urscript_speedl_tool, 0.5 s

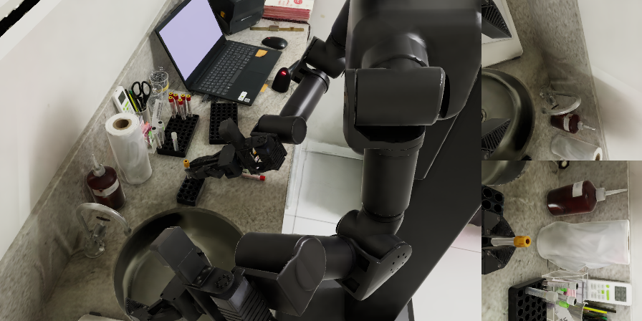R -143 876 758, -87 46 16, 17 0 98, 11. L -172 691 336, -69 58 44, 55 1 84, 103. Camera 932, 0 74 67, 100 0 0

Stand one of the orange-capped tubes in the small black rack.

speedl(in_tool([-0.002, -0.001, -0.005, 0.00, 0.02, 0.00]), a=5) # right
rq_move(196) # right
speedl(in_tool([0.000, 0.000, 0.000, 0.00, 0.00, 0.00]), a=5) # left
rq_move(0) # left
